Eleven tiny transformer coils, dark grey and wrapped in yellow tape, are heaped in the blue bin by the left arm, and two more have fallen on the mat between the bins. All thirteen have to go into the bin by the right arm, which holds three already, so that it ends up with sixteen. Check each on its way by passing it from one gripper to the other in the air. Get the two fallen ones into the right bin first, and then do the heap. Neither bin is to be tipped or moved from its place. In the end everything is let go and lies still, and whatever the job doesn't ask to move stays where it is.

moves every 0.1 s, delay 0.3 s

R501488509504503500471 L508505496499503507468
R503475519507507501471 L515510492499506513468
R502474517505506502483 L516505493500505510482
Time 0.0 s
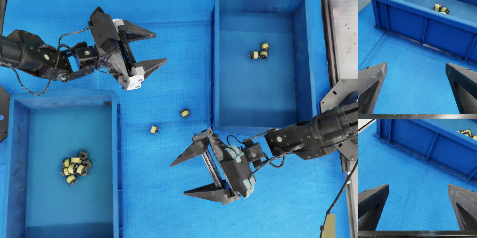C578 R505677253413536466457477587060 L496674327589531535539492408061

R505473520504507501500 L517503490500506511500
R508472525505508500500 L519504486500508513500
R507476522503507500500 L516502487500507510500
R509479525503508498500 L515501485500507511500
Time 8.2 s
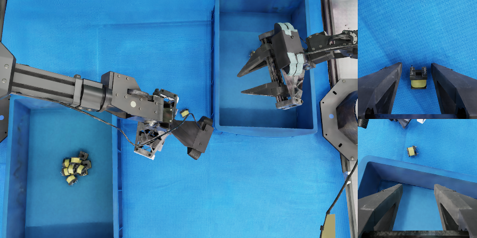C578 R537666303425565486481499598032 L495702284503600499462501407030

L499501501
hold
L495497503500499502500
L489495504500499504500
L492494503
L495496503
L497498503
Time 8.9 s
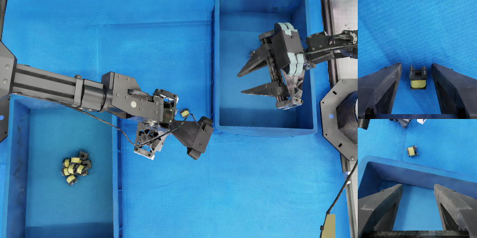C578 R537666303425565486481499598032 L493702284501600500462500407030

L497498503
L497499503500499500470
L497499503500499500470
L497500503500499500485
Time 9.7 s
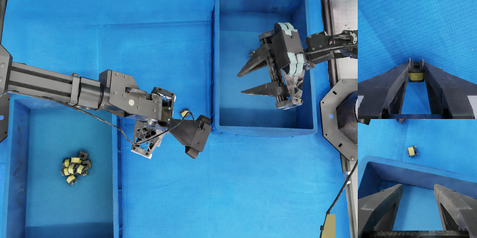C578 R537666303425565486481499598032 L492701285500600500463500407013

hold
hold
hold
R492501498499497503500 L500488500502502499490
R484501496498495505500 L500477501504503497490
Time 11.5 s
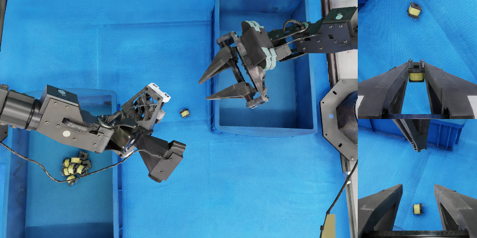C578 R515663298417540462459501591032 L495673289546581537447559439013

R485482492496492509500 L505476500516513487490
R487478493497493508500 L505475499516513487490
R489475494498494507500 L505476499516513487490
R492471495499496505500 L505464499512509491490
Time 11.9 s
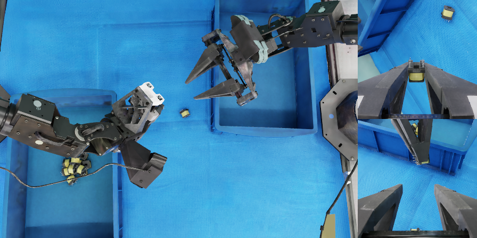C578 R509658296417532455453501588032 L496665291561566543450575456013

R494469495499498503500 L505452499508506495490
R498476494 L504464499503503497490
R500484495 L505481498
R501492495 L505495497
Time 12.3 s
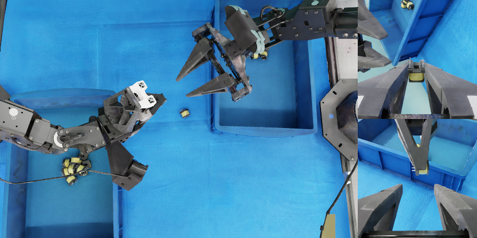C578 R506651296417526451449501586032 L497653291573553544454585474013

R501493497 L505498498
R501493497 L505498498
R501493497 L504500498
R501494497 L503502499
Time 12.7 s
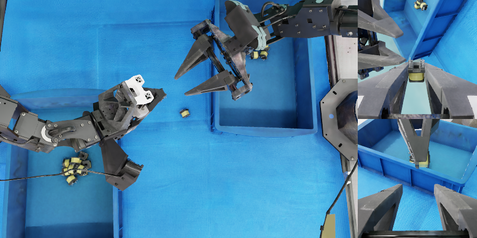C578 R505649296417526451449500586032 L497649291574551543456586474013

R501496498 L501503499
R501499498 L501502499
L501502499
hold
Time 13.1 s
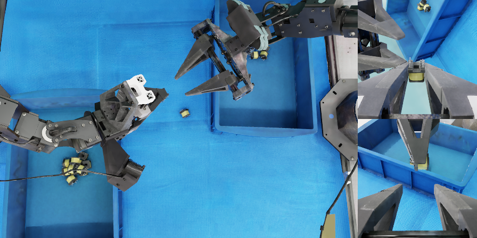C578 R505647295417525450449499586032 L498648291575551543456586474013

hold
hold
hold
hold
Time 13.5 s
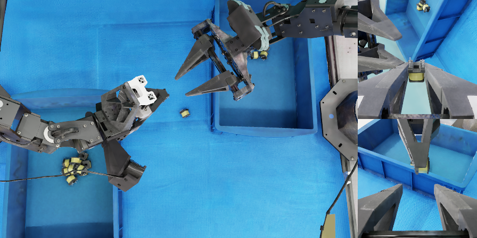C578 R505647294417525450448499586032 L498649291574551543456586474013

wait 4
R493502497
R487503495
R484505493
R487504498
R489503499
R489503500
R489503498
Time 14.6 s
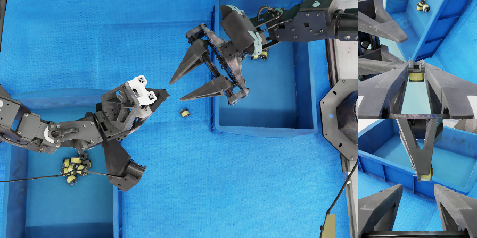C578 R502647292417525450448500585032 L498649291574551543456586474013

R489503497
R489504498
R489503498
R491503499
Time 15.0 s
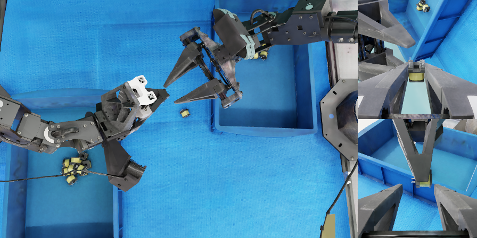C578 R500648291417525450448500586032 L498649291574551543456586474013

R494502501
R496502502
R496501502
R496501502
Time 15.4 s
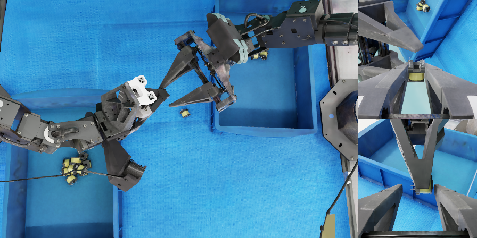C578 R498649290417525450448500585032 L498649291574551543456586474013

R496501503
R498502501
hold
hold
hold
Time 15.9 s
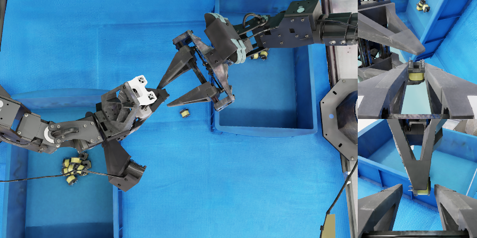C578 R497649290417525450448500586032 L498649291574551543456586474013

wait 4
R500500500500500500468
R500501500500500499468
R500500500500500500482
R500500500500499500486
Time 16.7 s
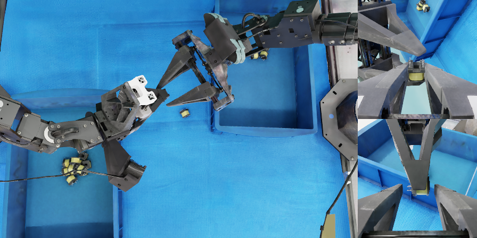C578 R497649290417525450448499586018 L498649291575551543456586474013

R500500500500500500486
R501501500500500499486
hold
hold
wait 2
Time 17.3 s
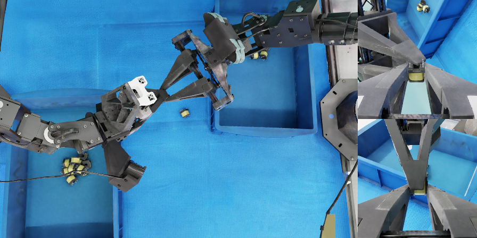C578 R497649290417525450448499586014 L498649291575551543456586474013

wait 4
L499499500500500500518
L499499500500500500518
L500499500500500500513
hold
hold
